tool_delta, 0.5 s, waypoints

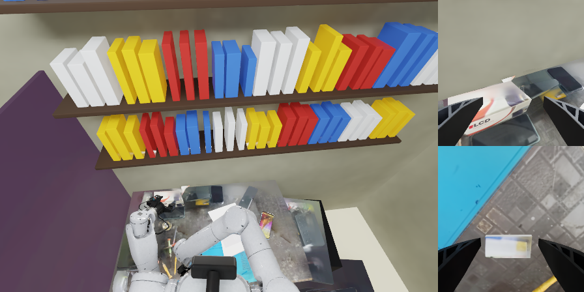R -155 1236 244, 0 100 0, -68 -1 -74, 75. L -294 1057 535, 27 57 77, 95 -3 -31, 90. Camera 1253, 0 74 67, 100 0 0

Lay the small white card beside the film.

R500500502500500500497
